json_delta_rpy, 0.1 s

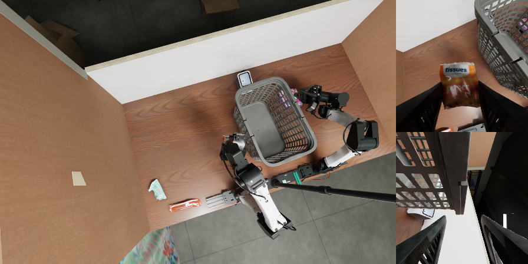R 431 -184 276, 43 90 8, -3 -8 100, 57. L 272 281 333, 64 -10 -76, -36 -92 -18, 56. Camera 183 463 1190, 21 -7 -97, -29 -96 0

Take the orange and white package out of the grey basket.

{"right": {"grip": 0.62}, "left": {"position": {"x": -9.3, "y": 31.5, "z": -12.6}, "rotation": {"roll": -1.0, "pitch": 1.9, "yaw": 7.0}, "grip": 0.49}}
